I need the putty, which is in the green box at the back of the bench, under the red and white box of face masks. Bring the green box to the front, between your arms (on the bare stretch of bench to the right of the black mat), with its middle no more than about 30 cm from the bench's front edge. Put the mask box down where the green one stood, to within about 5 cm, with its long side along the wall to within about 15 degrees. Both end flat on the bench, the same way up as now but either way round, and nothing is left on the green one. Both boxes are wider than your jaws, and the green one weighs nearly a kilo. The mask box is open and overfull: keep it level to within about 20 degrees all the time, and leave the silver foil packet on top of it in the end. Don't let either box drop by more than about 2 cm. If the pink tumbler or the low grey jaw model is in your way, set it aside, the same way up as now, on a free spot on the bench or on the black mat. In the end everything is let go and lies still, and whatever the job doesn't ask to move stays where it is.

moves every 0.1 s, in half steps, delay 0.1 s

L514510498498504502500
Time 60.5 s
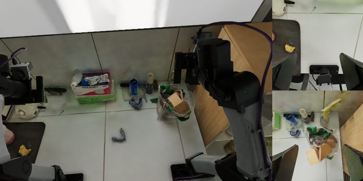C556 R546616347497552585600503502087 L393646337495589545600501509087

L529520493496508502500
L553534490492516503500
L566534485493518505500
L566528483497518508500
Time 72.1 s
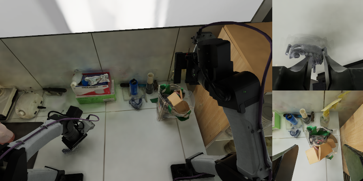C556 R546616347497552585600503502087 L416718307497600498576501436023

L496514504
L495508506
L496502504
L494500503
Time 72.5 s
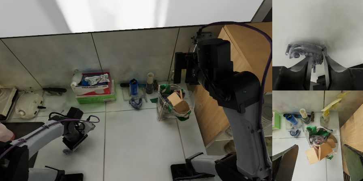C556 R546616347497552585600503502087 L416720307497600498576501435023

L494500501
L494500499
L494498499
L496498500
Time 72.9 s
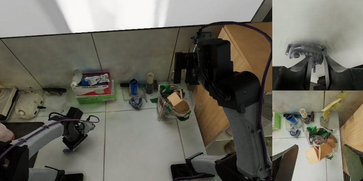C556 R546616347497552585600503502087 L415720308497600499576501435023

hold
hold
hold
R489510505500498502500 L500496500502500500540
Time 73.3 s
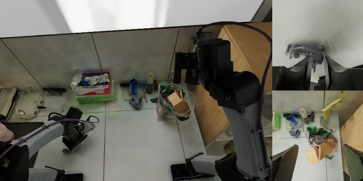C556 R546616347497552585600503502087 L415720307497600498575501434023

R477520507500496502500 L500496500502498500540
R458536517501492506500 L500482500502498500540
R441538522505490511500 L500470500500500500526
R447522520511492513500 L500466498498500500522
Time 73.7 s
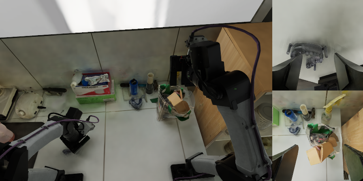C556 R543623349495557582600501505087 L415719308498600500575502434069

R445516524512492517500 L500442504500496496512
R441516528514492518500 L499420512505494494500
R443516524512492517500 L498414514505494492500
R435520525512490519500 L500434518510492485500
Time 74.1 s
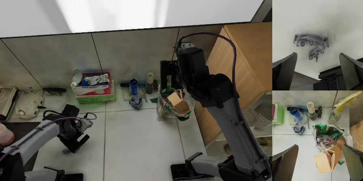C556 R534633352489557581599504510087 L414710311499600505577504437086

R433522527512490519500 L500456520510490479500
R437516523512490519500 L502474518508490479500
R435518523512488519500 L507478531515492476500
R433522527512488521500 L509478543521492472500
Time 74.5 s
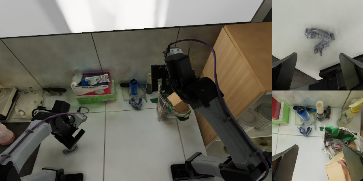C556 R526640356483556581599508515087 L412706312505599509582501443086

R437522523510490519500 L511480548523492472500
R433524523510488519500 L512480556529490471500
R429528526510488519500 L513482562532490469500
R435530525508490517500 L513484560529492471500
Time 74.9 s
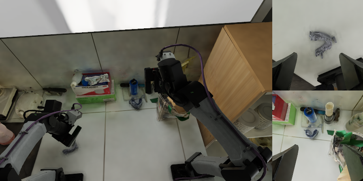C556 R519647358477553581597512520087 L411705316515597519587497450086

R432540529506488517500 L513488560529492471500
R430544530506488517500 L513490560532492469500
R435540527504488515500 L512490556529492473500
R431542524504488517500 L509486561531492471500
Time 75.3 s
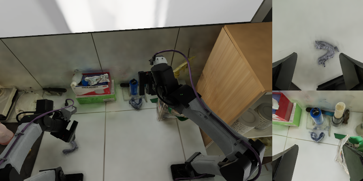C556 R511657361471553580596516524087 L409705322523593530590492457086

R429544526506488517500 L510482568534490470500
R437540523506490517500 L509482563531490471500
R435546523504488515500 L509482567531490471500
R433546525506488517500 L510482572534488468500
